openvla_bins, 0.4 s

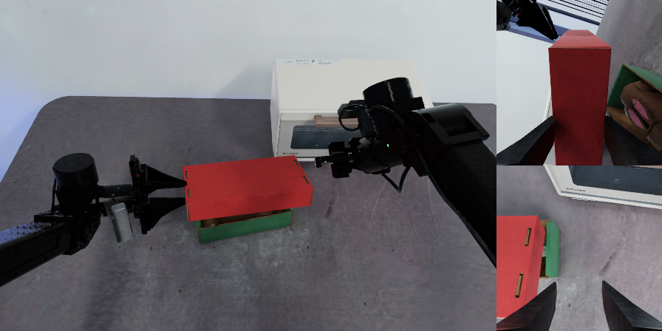R 177 -1 648, -21 16 96, 97 -8 23, 35. L -128 51 661, 97 -9 21, -4 82 57, 40. Camera 739, 1 -62 -79

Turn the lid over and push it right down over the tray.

128 128 128 128 128 128 104 128 129 148 158 124 134 0
